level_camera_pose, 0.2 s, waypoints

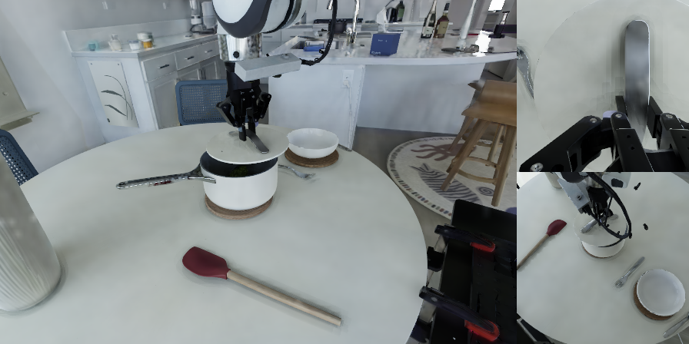R -32 254 603, 3 100 0, -81 3 -59, 22. Camera 445, -1 51 86, 100 2 0
R492563401503600500419503441022

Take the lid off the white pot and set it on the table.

R514560385501600500419500442000
